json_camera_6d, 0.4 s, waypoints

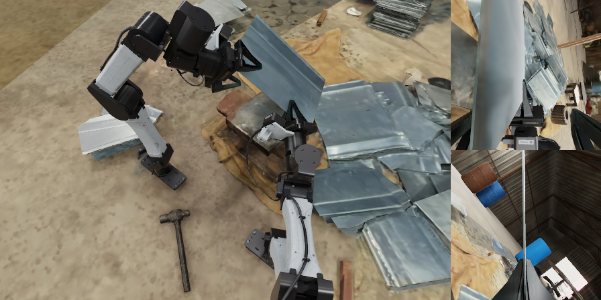R 181 -123 682, -3 -97 26, 49 -24 -84, 2. L 50 -187 609, 85 7 53, 53 -24 -82, 83. Camera 886, 0 -57 -82
{"right": {"position": [0.181, -0.123, 0.682], "rotation": [-0.873, -0.105, -0.477, 0.488, -0.238, -0.840], "gripper": 0.002}, "left": {"position": [0.050, -0.187, 0.609], "rotation": [-0.070, -0.970, 0.234, 0.528, -0.235, -0.816], "gripper": 0.083}}

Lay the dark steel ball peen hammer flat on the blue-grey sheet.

{"right": {"position": [0.184, -0.125, 0.670], "rotation": [-0.811, -0.145, -0.567, 0.585, -0.170, -0.793], "gripper": 0.000}, "left": {"position": [0.012, -0.163, 0.589], "rotation": [-0.015, -0.991, 0.134, 0.517, -0.122, -0.847], "gripper": 0.084}}
